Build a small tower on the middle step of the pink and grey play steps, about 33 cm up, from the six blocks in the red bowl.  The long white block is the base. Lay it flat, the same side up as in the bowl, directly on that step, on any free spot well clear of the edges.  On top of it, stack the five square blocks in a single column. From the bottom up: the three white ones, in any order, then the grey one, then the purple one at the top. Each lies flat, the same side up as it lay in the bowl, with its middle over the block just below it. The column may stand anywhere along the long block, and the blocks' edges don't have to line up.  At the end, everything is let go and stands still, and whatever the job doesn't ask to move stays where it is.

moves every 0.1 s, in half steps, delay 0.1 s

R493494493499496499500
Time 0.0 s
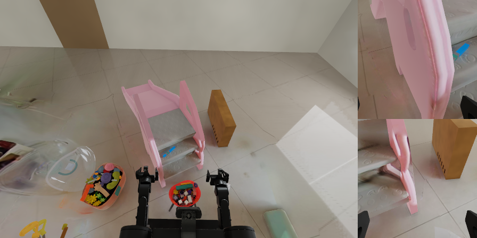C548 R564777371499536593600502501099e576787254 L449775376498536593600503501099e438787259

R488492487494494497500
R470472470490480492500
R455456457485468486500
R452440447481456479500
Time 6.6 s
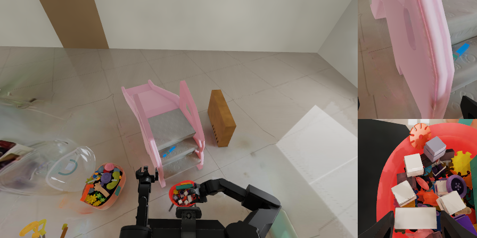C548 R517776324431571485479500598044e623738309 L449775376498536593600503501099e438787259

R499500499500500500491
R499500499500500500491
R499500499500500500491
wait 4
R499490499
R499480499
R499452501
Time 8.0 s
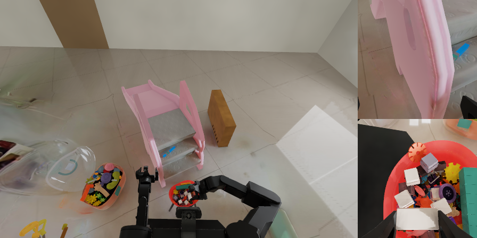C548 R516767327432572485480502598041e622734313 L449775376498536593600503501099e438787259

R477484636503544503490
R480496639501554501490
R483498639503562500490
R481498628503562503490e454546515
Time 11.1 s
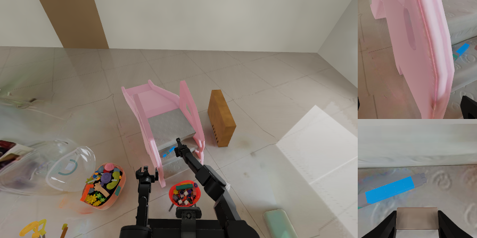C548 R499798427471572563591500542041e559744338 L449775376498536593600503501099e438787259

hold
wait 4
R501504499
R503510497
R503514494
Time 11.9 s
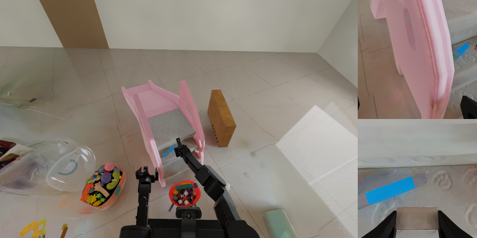C548 R499798427471572563591500542041e559744337 L449775376498536593600503501099e438787259

R505520493
R505522490
R506526489
R505528488
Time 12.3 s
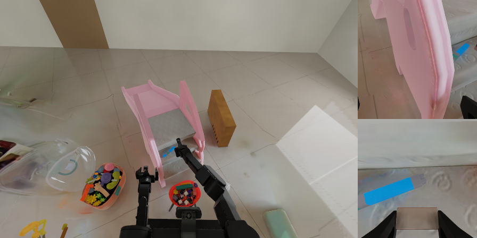C548 R500798428471571564591500542041e559744337 L449775376498536593600503501099e438787259

R506530489
R506528489
R503526489
R501524489
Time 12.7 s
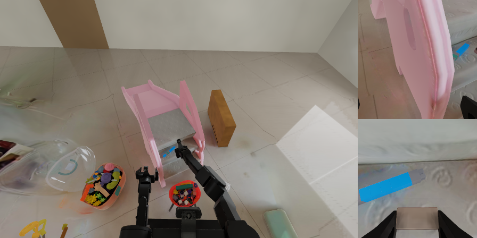C548 R500801427471571564591500541041e559745337 L449775376498536593600503501099e438787259

R500522492
R500522492
R502524490
R502522490
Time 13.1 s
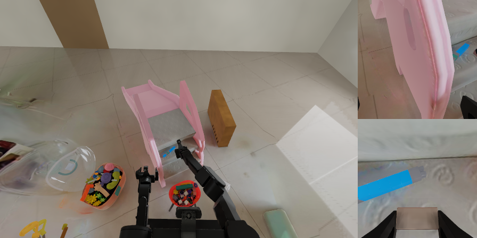C548 R500802427471571564591501541041e558745337 L449775376498536593600503501099e438787259

R500522492
R500524492
R499524490
R502522490
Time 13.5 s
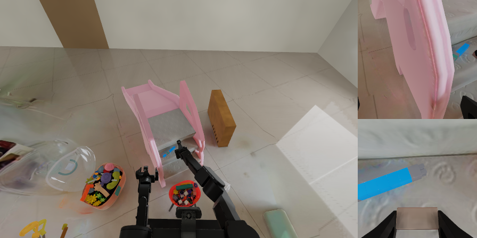C548 R500804427471571564591501541041e557745337 L449775376498536593600503501099e438787259

R502522490e497496503
R502524490e497496503
R509526492498496491490
R512528492497500494490
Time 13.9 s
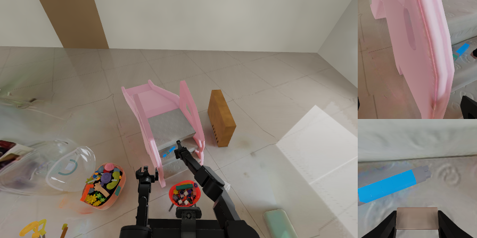C548 R499804427469570564591503541041e557744337 L449775376498536593600503501099e438787259

R500500500500500500490
R500500500
hold
R501504499
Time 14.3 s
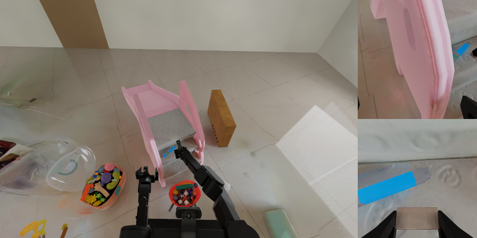C548 R499804428468570564591503542041e556744338 L449775376498536593600503501099e438787259

R501504499
R501504499500500497531
R503504497500500497531
R500504497500500500522
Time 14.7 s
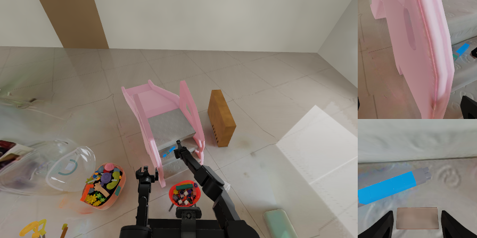C548 R499804428468570564591503542058e556744338 L449775376498536593600503501099e438787259

R500504497
R500504497
R502504496
R502506496
R500504497
R500504497
R502506496
R502506496
R502504496
R502506496
R500504497
R502506496
R502506496
R502506496
R502504496
R502504496
hold
R503504497
R503504497
R503504497
R501504499
hold
R501504499
R504504499
R504504499
R501504499
hold
R501504499
R504504499
R506494492
R508484488
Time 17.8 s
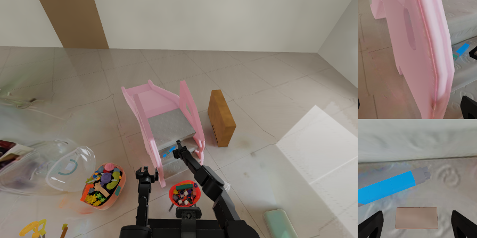C548 R499804427469570564591503541070e557744337 L449775376498536593600503501099e438787259

R511458474
R522440461
R515418433506492500500
R503406408507490502500
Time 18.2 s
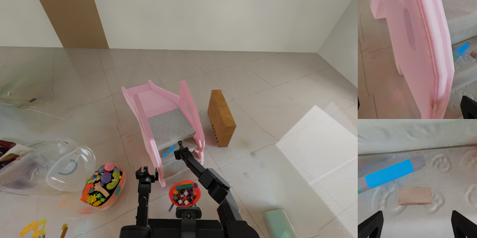C548 R503798420471573563592503539070e567748334 L449775376498536593600503501099e438787259

R491398389510482502493
R489402378507478502493
R494404376507478502483
R499406377508478500488e560510465
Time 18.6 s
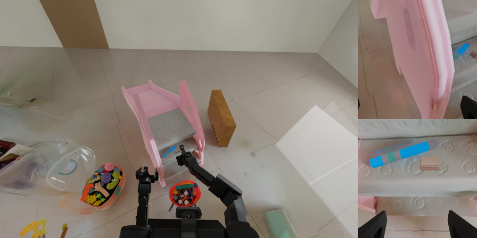C548 R505782399467573560589503546059e584752327 L449775376498536593600503501099e438787259

R499410374507478499483e553508469
R501412373506478503489
R509426373507480502490
R514450363506482500500
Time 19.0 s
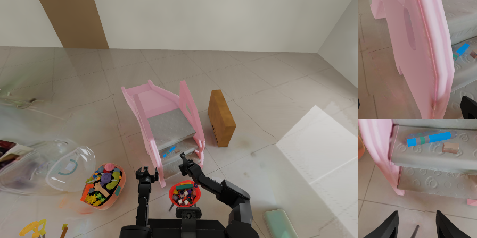C548 R506767375460573556582502557037e593754321 L449775376498536593600503501099e438787259

R508484347503480500500
R508496345503480500500
R510496350500486500500
R510494359501492501500
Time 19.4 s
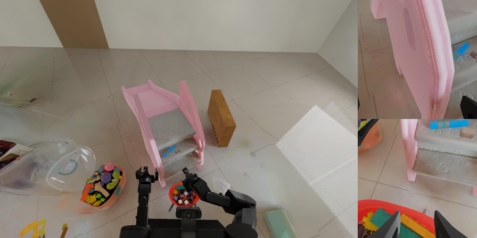C548 R509763347456572553577500564034e599757313 L449775376498536593600503501099e438787259

R505500374501492501500
R504512386497492503500e495534459
R504526424e505524461
R505538452
